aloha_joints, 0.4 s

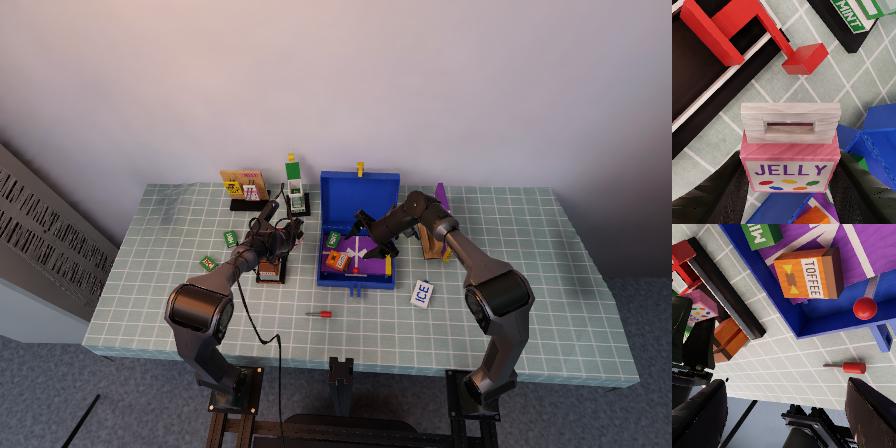R joints 23 106 -82 41 62 39, 323 -10 176, -5 62 -78, -55 -67 -50, 62. L joints -15 98 -53 -13 19 -56, 377 174 96, 47 -19 -86, 64 -59 48, 42. Camera -126 20 1053, 50 3 -86, 2 -100 -2
[-0.269, 1.704, -0.929, -0.234, 0.332, -0.985, 0.42, 0.409, 1.856, -1.438, 0.719, 1.079, 0.687, 0.63]

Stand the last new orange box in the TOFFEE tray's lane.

[-0.212, 1.667, -0.805, -0.098, 0.059, -0.745, 0.38, 0.461, 1.911, -1.501, 0.623, 1.080, 0.416, 0.62]
